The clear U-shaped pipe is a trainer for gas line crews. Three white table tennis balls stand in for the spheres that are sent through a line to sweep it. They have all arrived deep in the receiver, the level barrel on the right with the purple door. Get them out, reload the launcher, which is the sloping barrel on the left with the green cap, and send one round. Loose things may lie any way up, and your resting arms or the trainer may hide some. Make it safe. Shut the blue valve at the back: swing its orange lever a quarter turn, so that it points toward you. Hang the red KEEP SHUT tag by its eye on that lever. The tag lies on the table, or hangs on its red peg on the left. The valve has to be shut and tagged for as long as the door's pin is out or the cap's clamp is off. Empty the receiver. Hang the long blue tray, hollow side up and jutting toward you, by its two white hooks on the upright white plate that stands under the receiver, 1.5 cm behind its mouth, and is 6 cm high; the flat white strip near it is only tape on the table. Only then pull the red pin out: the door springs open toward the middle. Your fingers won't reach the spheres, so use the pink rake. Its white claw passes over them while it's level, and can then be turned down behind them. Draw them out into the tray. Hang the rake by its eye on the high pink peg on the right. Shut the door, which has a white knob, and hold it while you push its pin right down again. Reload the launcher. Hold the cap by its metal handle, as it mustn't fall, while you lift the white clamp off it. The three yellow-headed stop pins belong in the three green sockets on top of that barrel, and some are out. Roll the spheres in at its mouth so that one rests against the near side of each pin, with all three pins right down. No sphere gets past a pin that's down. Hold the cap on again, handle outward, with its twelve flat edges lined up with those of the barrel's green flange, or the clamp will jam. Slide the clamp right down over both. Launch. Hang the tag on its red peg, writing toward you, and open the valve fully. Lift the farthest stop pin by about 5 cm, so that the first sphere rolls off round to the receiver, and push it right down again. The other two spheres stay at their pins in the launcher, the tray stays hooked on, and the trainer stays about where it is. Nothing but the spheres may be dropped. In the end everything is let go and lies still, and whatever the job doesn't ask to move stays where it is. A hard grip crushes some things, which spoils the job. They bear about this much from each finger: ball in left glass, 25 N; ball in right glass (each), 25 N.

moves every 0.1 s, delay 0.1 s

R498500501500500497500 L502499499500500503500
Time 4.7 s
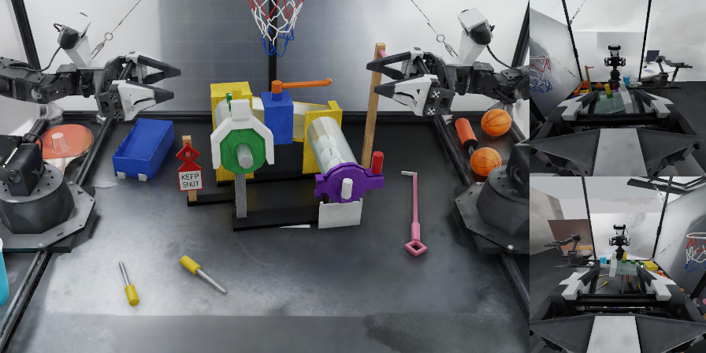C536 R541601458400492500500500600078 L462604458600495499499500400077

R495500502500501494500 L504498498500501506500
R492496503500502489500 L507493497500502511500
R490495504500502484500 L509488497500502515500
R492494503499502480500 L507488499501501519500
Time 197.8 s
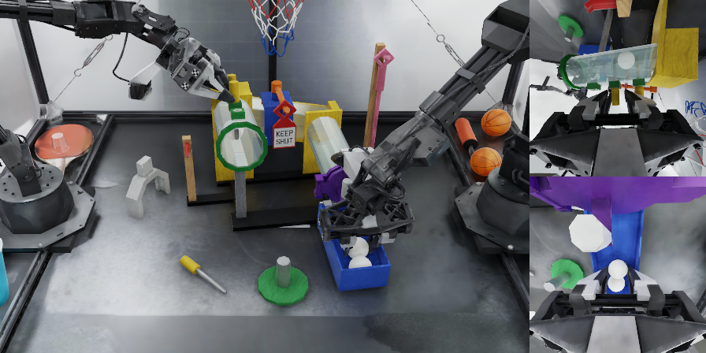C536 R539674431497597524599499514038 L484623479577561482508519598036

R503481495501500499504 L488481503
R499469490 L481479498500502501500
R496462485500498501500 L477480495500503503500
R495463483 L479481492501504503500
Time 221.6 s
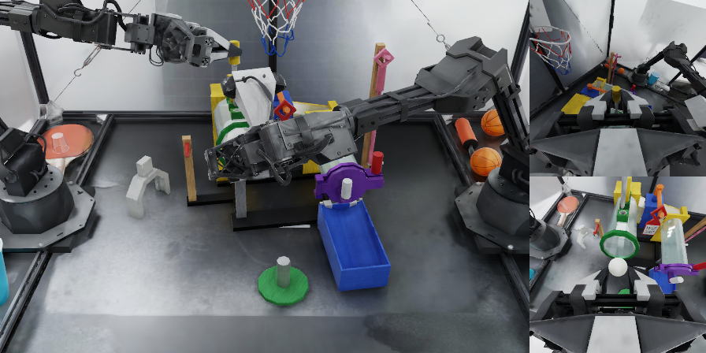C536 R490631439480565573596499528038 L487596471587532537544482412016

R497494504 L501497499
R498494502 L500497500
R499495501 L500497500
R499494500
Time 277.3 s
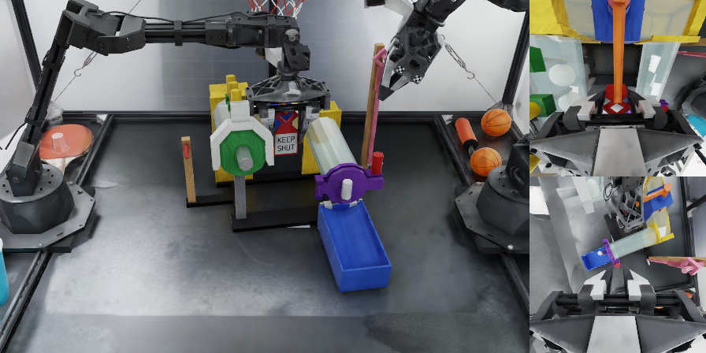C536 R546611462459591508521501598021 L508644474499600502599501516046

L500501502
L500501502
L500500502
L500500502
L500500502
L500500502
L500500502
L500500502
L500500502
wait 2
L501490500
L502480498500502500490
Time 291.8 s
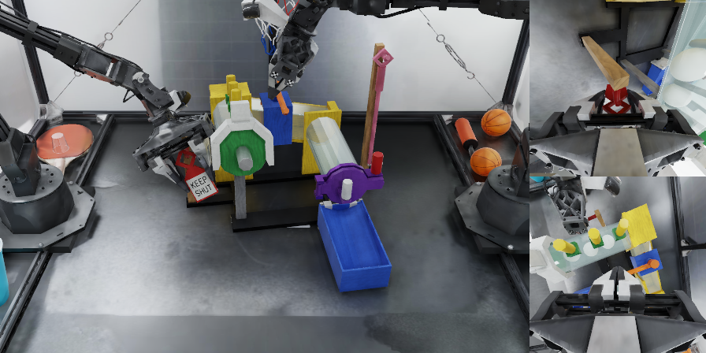C536 R499624484459591508521500598000 L468658459545586476589456511046

L501501511
L501500510
L501500511
L502499508
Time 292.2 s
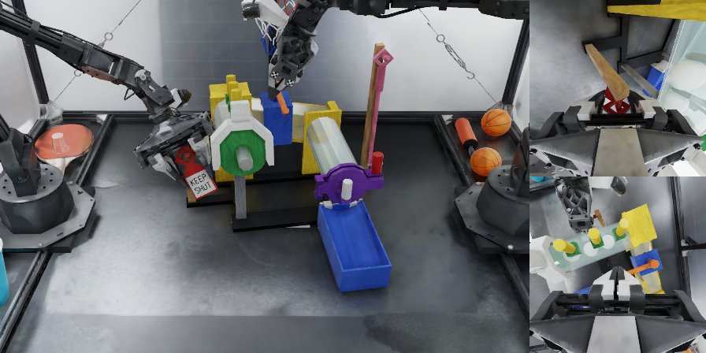C536 R499624484459591508521500598000 L467659463545586476589456511046

L501499507
L501499507500499499490
L501499507
L501500507
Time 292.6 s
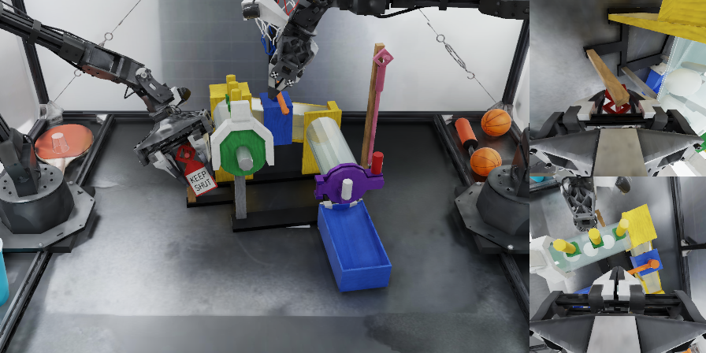C536 R499624484459591508521500598000 L467659465545586477589456511046

L501500507
L501499505
L502499503
L502499503
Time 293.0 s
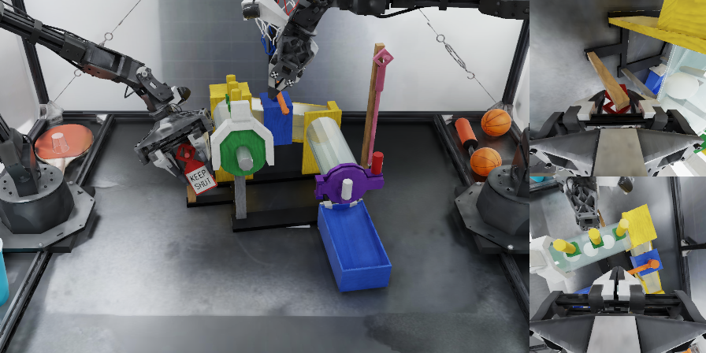C536 R499624484459591508521500598000 L467659465545586476589456511046

L501499503
L501499503
L501499503
L502499504
L502499504
L502499504
L502499503
L502499503
L501499503
L501499503
L502499503500499499517
L502499503500499499518
L501499504501499499514
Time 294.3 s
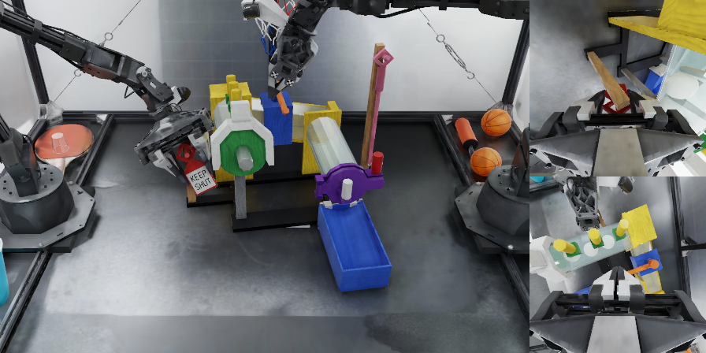C536 R499624484459591508521500598000 L467659465545586476589456511053

L501499503
L501499503
L501499504
L501499503
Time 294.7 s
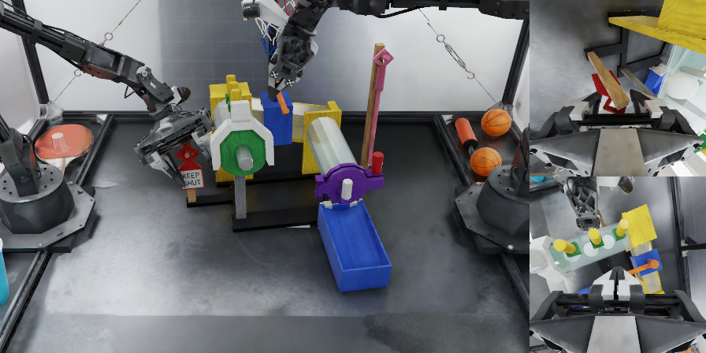C536 R499624484459591508521500598000 L467659465545586476589456511061

L495490505
L489481508
R500505500 L483471508
R500511501500499500500 L480466506
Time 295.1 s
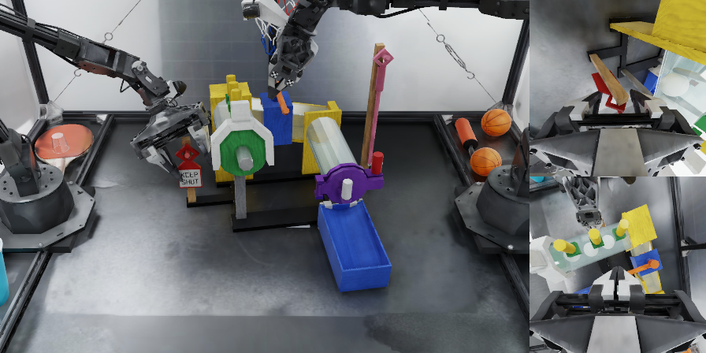C536 R499624484459591508521500598000 L464656468546586477589456512061

R501515501 L480463507
R502520501 L487463509505506497500
R502523500 L495464511510512495500
R511515501 L503470510513517494493
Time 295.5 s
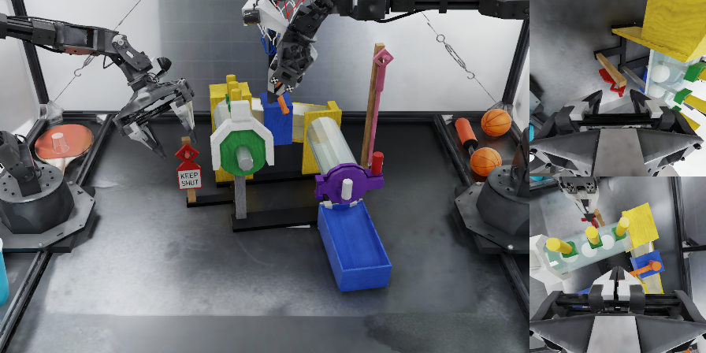C536 R499628485457590509520500598000 L458643472546586479588454504061

R521506502499500500500 L508475510515517493493
R532502507 L510478510515517493492
R538503510 L511479510515517493495
R539506517 L511479509515518493493
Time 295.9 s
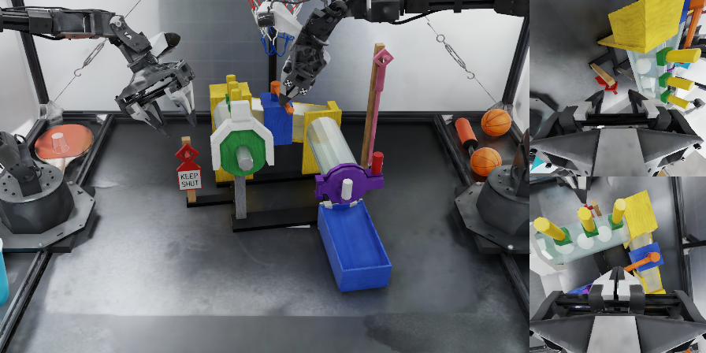C536 R506628486456590508519500598000 L460637475548586483584449480053

R538508522 L511479510515517493495
R533509529 L511479510515517493494
R528509533499501497500 L511480510515517493500
R518511533499502497500 L512480510514517494494
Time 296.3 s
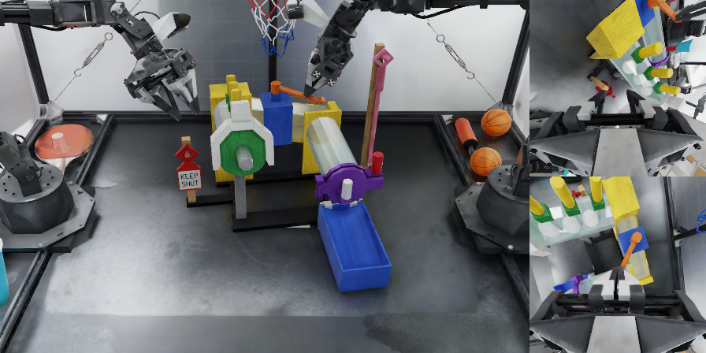C536 R519628496456589509518499598000 L463630479552584489570450450044

R511512532498502497500 L512479511514517494500
R505511523498501498500 L512479511515517493494
R501510518498500498500 L511479510515517493500
R499509509498500498500 L512478510515517492500
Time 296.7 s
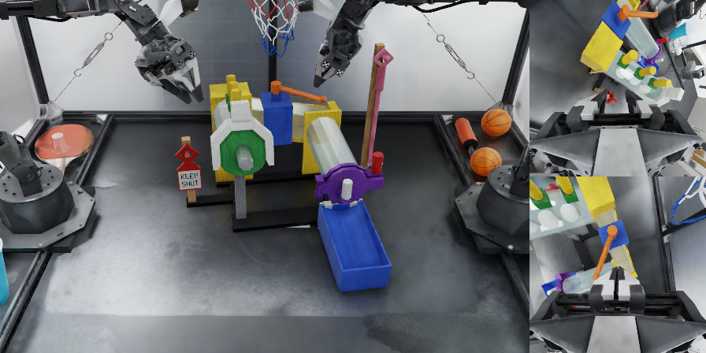C536 R522628506457590510520498598000 L466625483556583492554457428037

R498509504498500498500 L512478509514516493500
R499511500497500498500 L512477510514516492500
R500513499497501498500 L512477509514517492500
R499504495498500498500 L513478509514517492500
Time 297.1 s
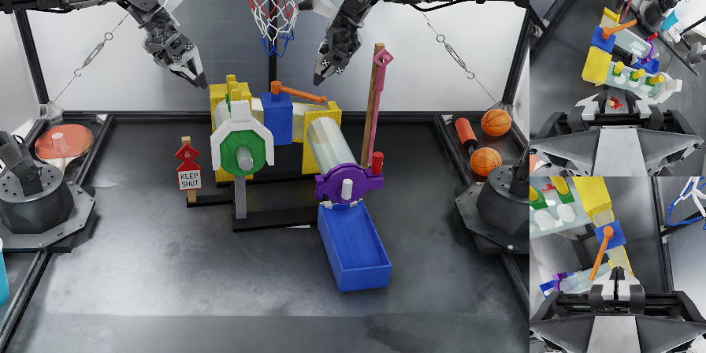C536 R522629506457590510519499598000 L469620487560580494536467413037

R499496492499500499500 L514479508514516493500
R500495492 L515488505510512494500
R498495493 L516496501505507496500
R498498494 L515500500503504497500
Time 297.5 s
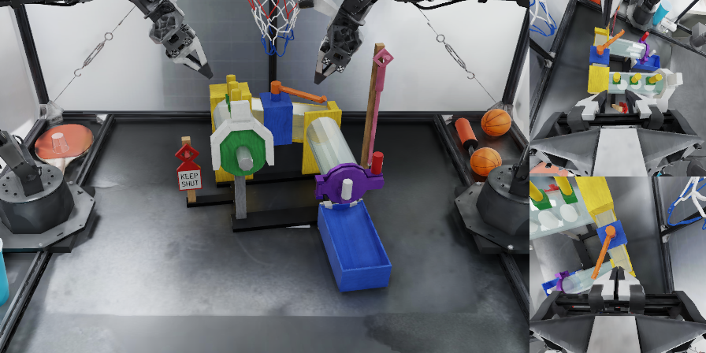C536 R523627505457590509519499598000 L473616490564577494518479404037

R498500495 L514499498502503497500
R498500495 L512498496502503497500
R499504496 L510496494501503497500
R500508497498501498500 L507495493500503497500
